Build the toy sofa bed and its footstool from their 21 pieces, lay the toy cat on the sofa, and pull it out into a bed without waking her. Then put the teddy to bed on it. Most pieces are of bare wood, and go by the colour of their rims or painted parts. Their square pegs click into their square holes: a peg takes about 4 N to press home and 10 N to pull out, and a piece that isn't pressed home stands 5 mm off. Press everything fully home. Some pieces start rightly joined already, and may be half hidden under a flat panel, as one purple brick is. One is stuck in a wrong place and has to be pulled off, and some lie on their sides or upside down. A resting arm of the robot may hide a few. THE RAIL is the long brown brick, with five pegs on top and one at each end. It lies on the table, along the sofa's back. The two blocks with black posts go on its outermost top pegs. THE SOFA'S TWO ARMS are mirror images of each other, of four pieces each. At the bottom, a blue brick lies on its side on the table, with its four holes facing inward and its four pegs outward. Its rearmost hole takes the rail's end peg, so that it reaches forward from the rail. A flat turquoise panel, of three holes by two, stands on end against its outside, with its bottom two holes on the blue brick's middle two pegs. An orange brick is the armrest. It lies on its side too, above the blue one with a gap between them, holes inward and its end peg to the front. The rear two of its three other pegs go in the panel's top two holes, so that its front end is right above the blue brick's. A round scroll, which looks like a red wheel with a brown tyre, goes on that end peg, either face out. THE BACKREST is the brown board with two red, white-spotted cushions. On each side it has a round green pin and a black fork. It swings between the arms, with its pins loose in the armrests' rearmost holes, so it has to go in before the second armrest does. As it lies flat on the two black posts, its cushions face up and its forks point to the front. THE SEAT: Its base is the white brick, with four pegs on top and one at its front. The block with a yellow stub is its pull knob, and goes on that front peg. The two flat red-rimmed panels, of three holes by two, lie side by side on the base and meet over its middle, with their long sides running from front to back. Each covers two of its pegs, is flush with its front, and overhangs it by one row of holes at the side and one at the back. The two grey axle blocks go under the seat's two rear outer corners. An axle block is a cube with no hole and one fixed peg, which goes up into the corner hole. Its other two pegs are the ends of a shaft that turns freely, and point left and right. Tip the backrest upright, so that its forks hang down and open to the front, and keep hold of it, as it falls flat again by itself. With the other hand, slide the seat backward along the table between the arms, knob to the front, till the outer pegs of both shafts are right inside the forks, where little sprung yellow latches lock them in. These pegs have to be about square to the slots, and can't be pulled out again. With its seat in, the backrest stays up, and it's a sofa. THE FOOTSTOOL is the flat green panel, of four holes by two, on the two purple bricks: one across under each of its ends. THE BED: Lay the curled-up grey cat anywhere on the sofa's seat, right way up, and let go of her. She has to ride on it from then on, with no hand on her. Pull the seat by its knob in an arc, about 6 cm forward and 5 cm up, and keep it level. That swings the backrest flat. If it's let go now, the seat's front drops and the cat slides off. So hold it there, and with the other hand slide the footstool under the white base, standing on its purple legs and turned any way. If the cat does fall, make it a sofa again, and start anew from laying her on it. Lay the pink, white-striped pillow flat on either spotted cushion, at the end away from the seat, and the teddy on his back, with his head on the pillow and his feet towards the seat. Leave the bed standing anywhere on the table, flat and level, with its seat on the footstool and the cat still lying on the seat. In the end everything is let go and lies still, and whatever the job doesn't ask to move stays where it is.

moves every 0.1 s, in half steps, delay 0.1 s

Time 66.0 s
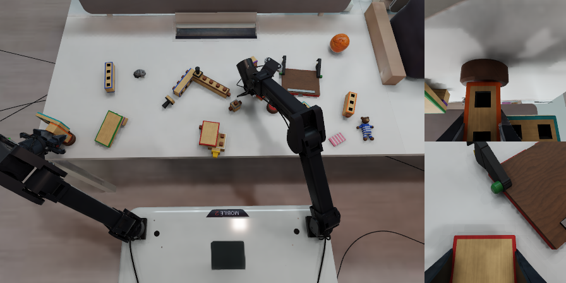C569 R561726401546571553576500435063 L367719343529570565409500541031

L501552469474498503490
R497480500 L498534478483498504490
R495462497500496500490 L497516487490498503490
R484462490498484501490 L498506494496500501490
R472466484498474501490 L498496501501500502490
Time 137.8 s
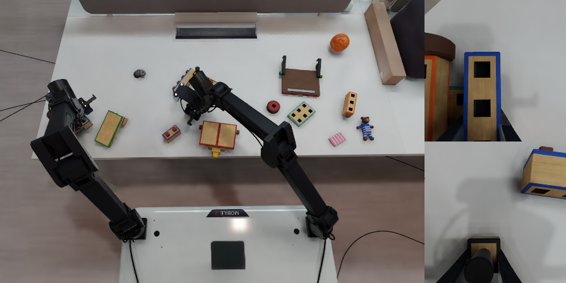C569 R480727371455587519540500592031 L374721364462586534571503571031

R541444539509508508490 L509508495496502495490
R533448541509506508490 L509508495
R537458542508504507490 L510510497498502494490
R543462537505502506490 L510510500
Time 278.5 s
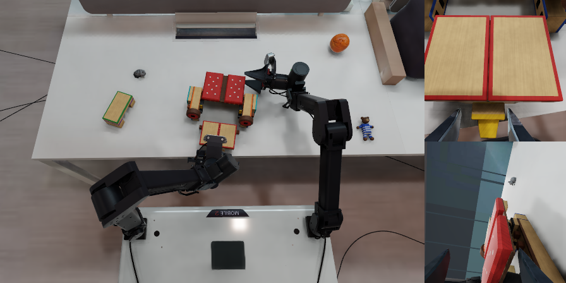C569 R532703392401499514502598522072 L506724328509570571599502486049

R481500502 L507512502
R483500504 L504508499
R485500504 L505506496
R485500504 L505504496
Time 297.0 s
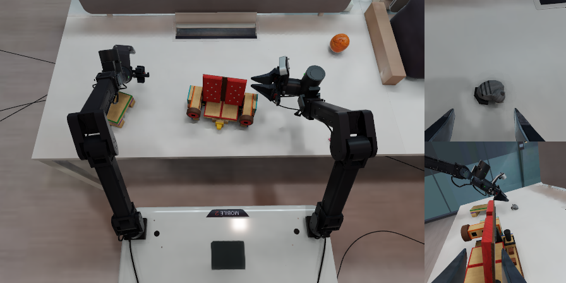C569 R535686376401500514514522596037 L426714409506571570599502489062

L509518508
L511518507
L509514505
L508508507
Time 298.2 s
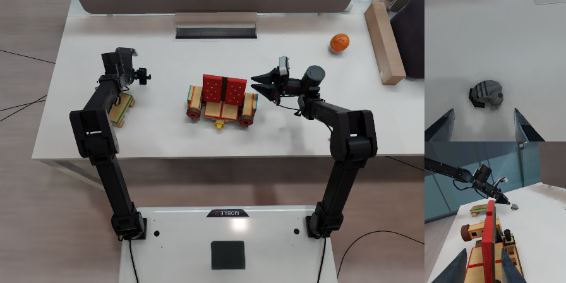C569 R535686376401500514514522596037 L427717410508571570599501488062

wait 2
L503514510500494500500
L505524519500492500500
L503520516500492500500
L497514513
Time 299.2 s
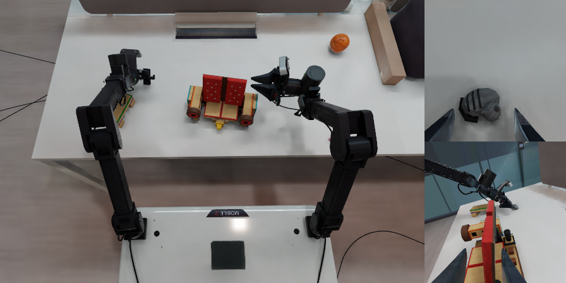C569 R535686376401500514514522596037 L429724414507571570599501489062

L495504509
L496506508
L498508510
L496506508
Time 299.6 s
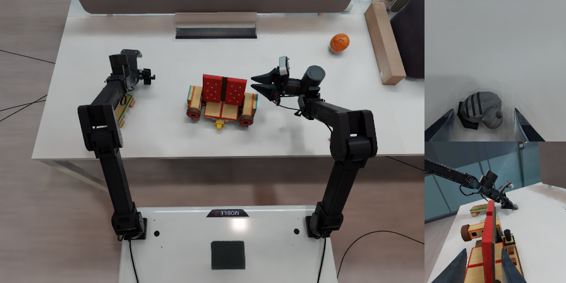C569 R535686376401500514514522596037 L429726416507571571599501489062

L497500505
L495496504
L497496503
L496498501
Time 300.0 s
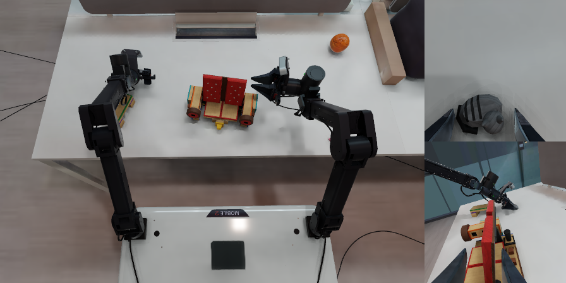C569 R535686376401500514514522596037 L429727416507570571599501489062

L496500501
hold
L498498501500498500460
L498498501500500500460
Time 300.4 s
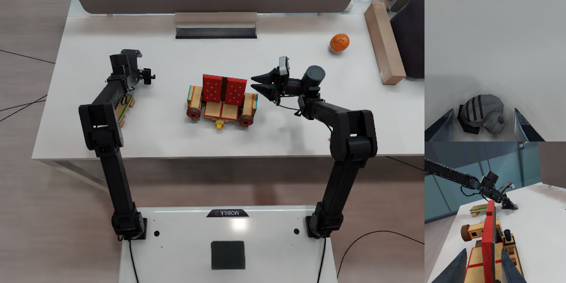C569 R535686376401500514514522596037 L428727417506570571600501490055

L500500500500500500460
L502502499498500501460
L502502499498500501460
L500502497500500500460
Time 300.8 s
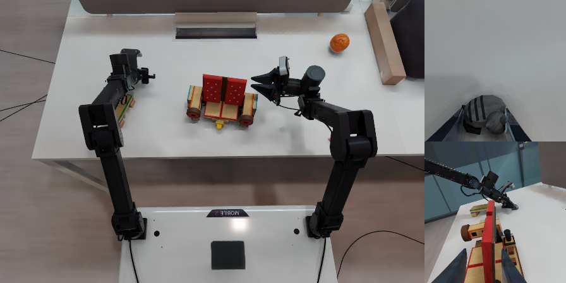C569 R535686376401500514514522596037 L428726417505570571600502491044

hold
hold
hold
hold
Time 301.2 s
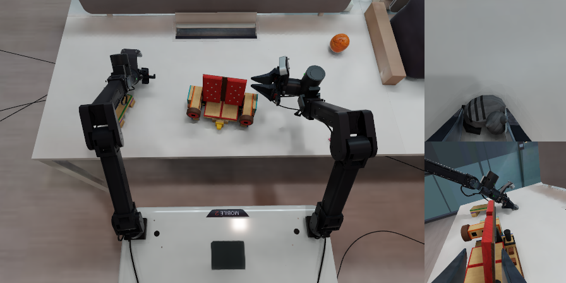C569 R535686376401500514514522596037 L428726417505570571600502491044

L500480497
L499458498
L497426493
L497398490
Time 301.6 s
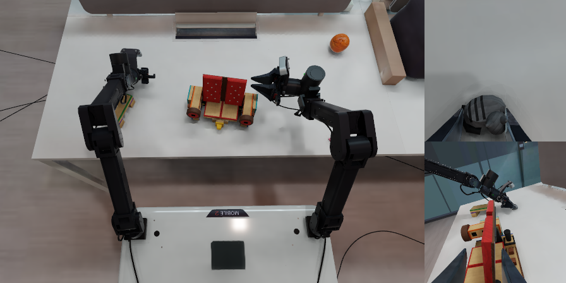C569 R535686376401500514514522596037 L428724416505572570600501491044

L498382478
L501380469
L525398454
L550412444499502498490
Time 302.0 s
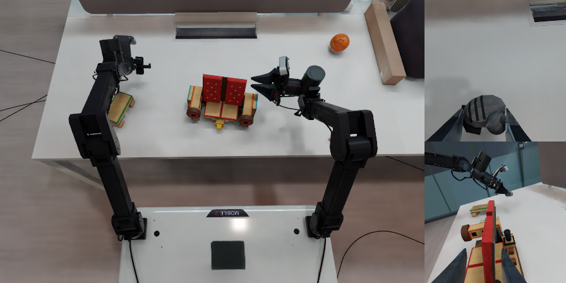C569 R535686376401500514514522596037 L429703411505570571600502491044

L565448447
L566476455
L560490460
L535490477
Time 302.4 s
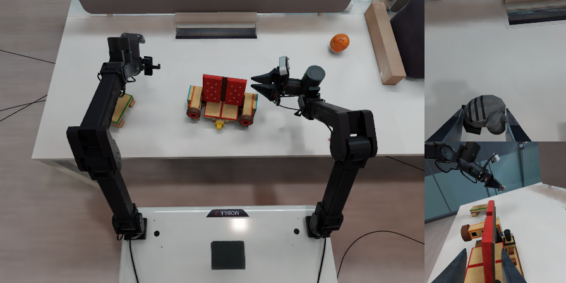C569 R535686376401500514514522596037 L442693402508571570599501488044

L535482477503498500490
L545484469
L562482465503502500490
L542484479
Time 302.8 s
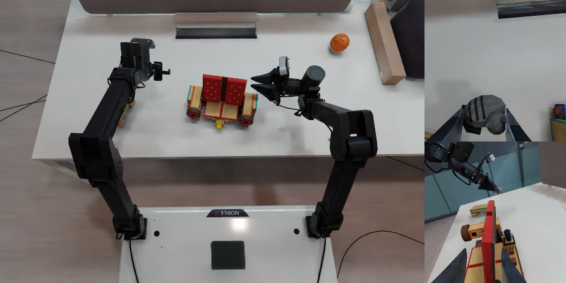C569 R535686376401500514514522596037 L451692395507572569599501488044

L536488478
L543488473
L564486464
L542486479
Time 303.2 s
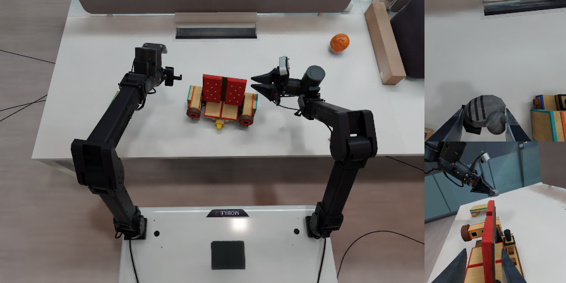C569 R535686376401500514514522596037 L461691390508572569599502487044

L535490480
L543494473503498500490
L562494465
L541492477
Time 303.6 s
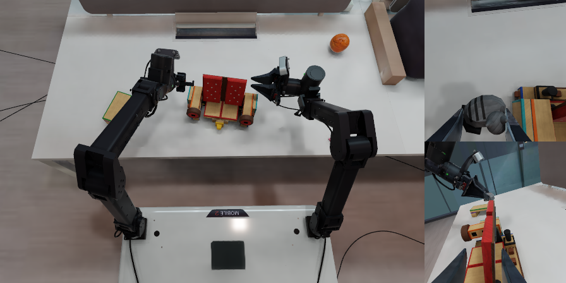C569 R535686376401500514514522596037 L471691384509572569599502486044

L535494480
L543496473
L562496465
L541496477504500499490
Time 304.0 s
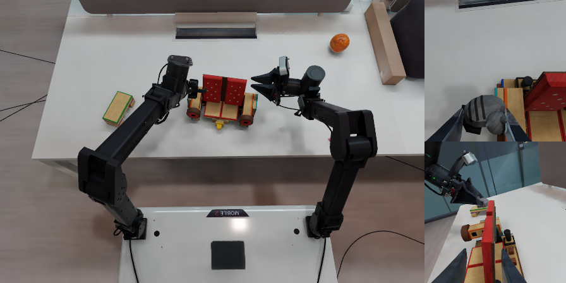C569 R535686376401500514514522596037 L481691378509571569599502485044

L535498480
L544500475
L562502465
L539500479
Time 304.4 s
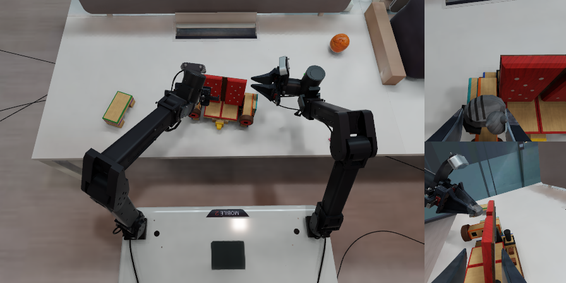C569 R535686376401500514514522596037 L491692372510571570599502484044

L533502481502496499490
L544508475
L561512464500500500490
L538510477
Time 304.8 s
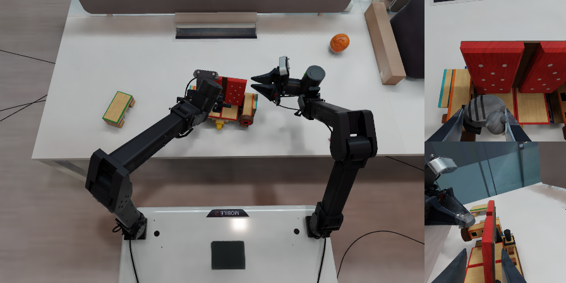C569 R535686376401500514514522596037 L501693366511571570599501483044

L532518489
L542532495
L554538490
L533538509
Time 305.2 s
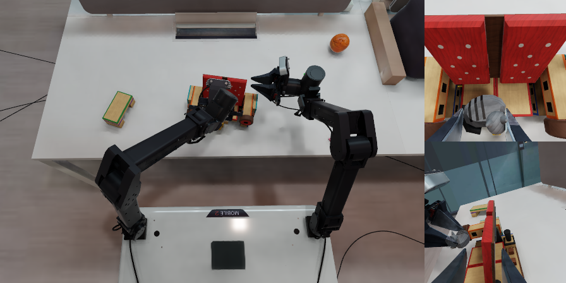C569 R535686376401500514514522596037 L510699361511572569598502482044

L510536528506496498490
L498536532506496501490
L500532526
L500518516
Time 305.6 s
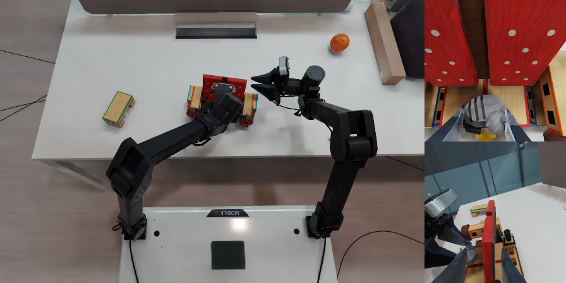C569 R535686376401500514514522596037 L513707364511571570599501484044

L500514510
L499516508
L498520507
L497518505
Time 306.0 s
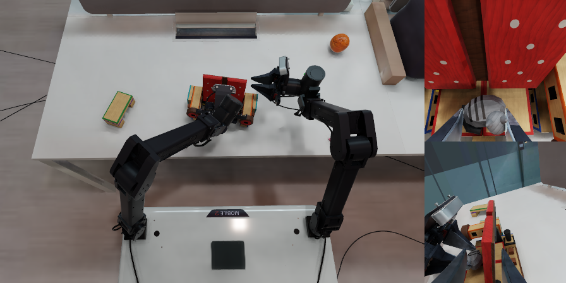C569 R535686376401500514514522596037 L513710365511571570599501484044

L499516506
L499514506
L498512504
L498508504
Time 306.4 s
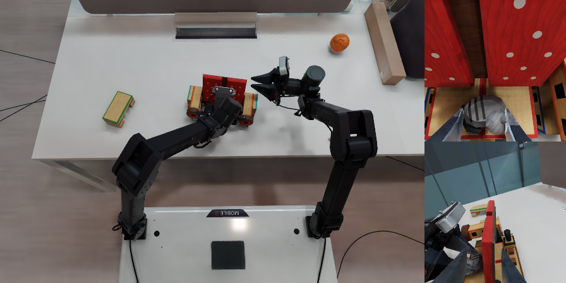C569 R535686376401500514514522596037 L513713365511571570599501484044

L498506504
L498506504
L498506504
L498504504
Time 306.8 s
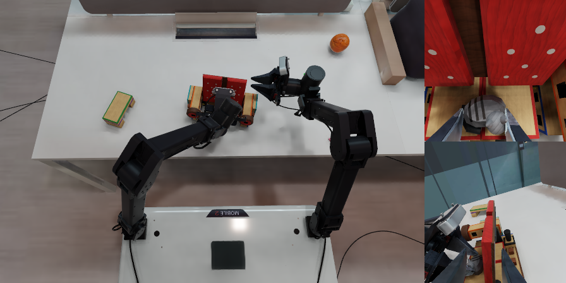C569 R535686376401500514514522596037 L513714365511570570599501484044

L497502505
L497502505
L498502504
hold
hold
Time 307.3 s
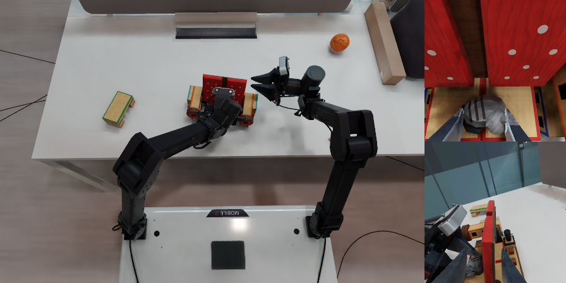C569 R535686376401500514514522596037 L513714366511570570599501484044

hold
L498500501500500500520
L497500503500500500520
L498500501500500500516
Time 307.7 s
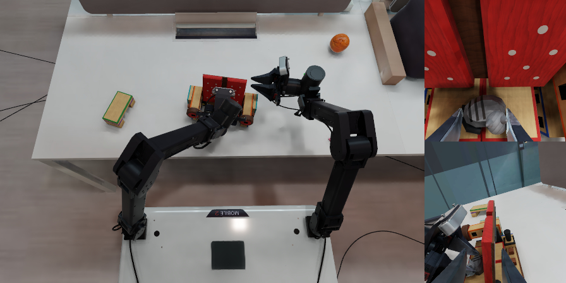C569 R535686376401500514514522596037 L513714366511570570599502484054

hold
L500486490
L498474481
L496462473
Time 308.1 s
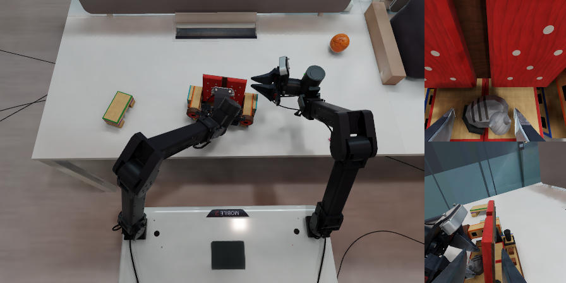C569 R535686376401500514514522596037 L512714365510570570599502484063

L496458473
R504496489497508497512 L493462472
R509492480496514495512 L493466472
R512488470495520491507 L486462470500498500518
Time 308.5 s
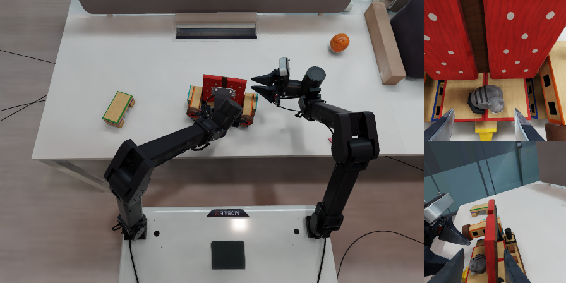C569 R536685375401502517517524596045 L512706361511570571598502483063

R511490463491526489500 L482458468502500499518
R502496465490530488500 L462460472506500498509
R493502469489530486500 L443464474507502497500
R492506481490524488500 L451472483506502498500
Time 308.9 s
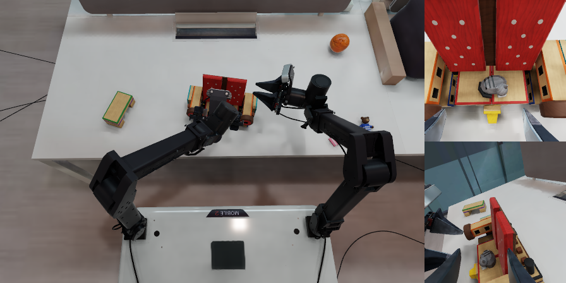C569 R537683367406510532534527590049 L507700355512568572598501483080

R492508486491520489500 L450480492507504497500
R490510485490522490500 L441490491509506495500
R488510482488524489500 L431490491512506496500
R492506491494516492500 L462486497509506495500
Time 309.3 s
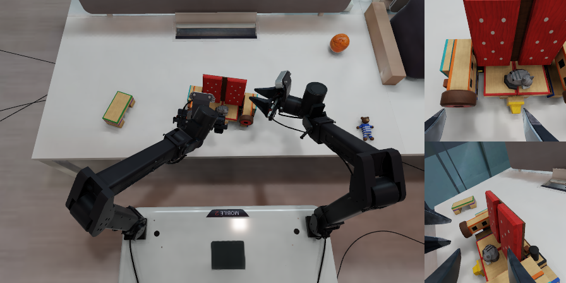C569 R535683363412519544548529583049 L494697353513565575598501482080

R492508493492516493500 L463490499509508495500
R488510489490520490500 L448498496509508495500
R483508483488522489500 L431498497509506495500
R491508492492516493500 L463494499507506497500
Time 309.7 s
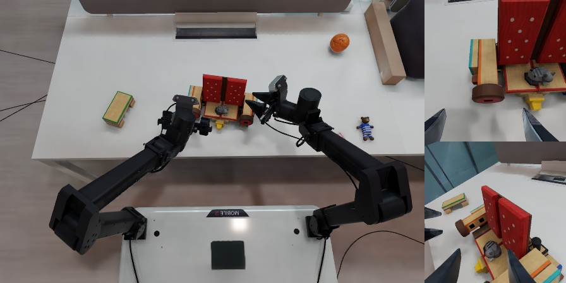C569 R532684360419526552558530576049 L483697352515560578598501480080

R492512493492516493500 L465498498509508495500
R490514490490520490500 L449504495509508495500
R483510485488522489500 L432504496512508496500
R492510493492516493500 L465498498509508495500
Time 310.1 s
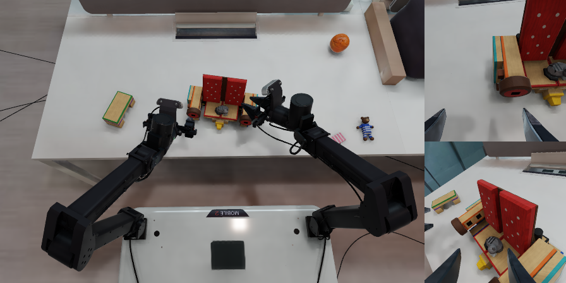C569 R530685357427534559568529568049 L471698351517557581598500479080

R493512495492518493500 L468500498509508495500
R489512493491522492500 L452504498510510497500
R484514487490522490500 L433508497510508497500
R493510495492516493500 L466500499510508497500
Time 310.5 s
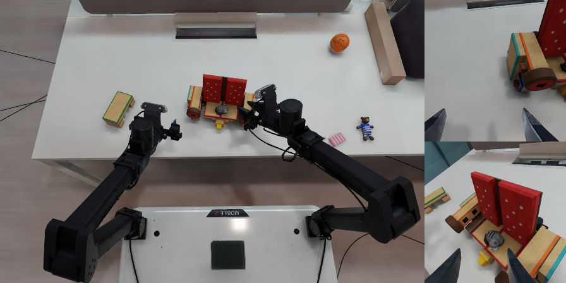C569 R527688354436541565577528558049 L460700351519553583597500478080

R492506499494518492500 L469502499510510497500
R487508497492522491500 L452506498512510496500
R481512492491524489500 L436510497513510497500
R490512498492518493500 L468500498510510497500
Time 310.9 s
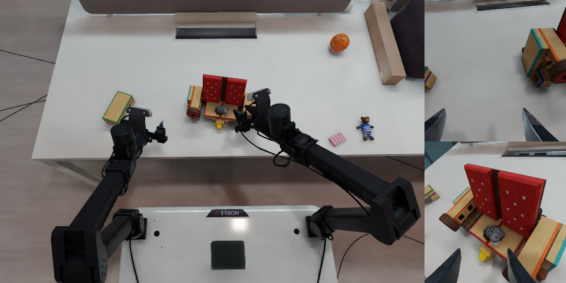C569 R525689352446548569584526548049 L449702350521548585597499476080

R493514501492518493500 L469500497510512497500
R489516499491522492500 L453506496512510498500
R482520494491524489500 L438512493512510498500
R492514499494518492500 L466502496512510498500
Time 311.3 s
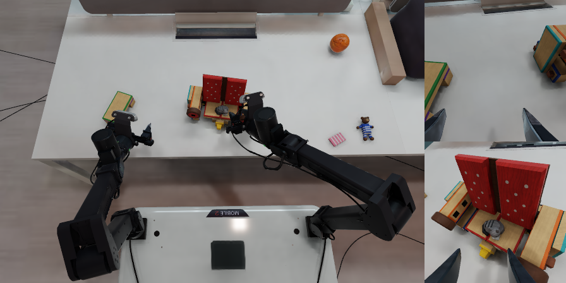C569 R522692351457554572590523537049 L438705349523544587597499474080

R493516501494518492500 L469502497512510498500
R487518500492522491500 L453506496513510497500
R482524497491524489500 L438512493513510497500
R493518501494518492500 L468502495512512498500
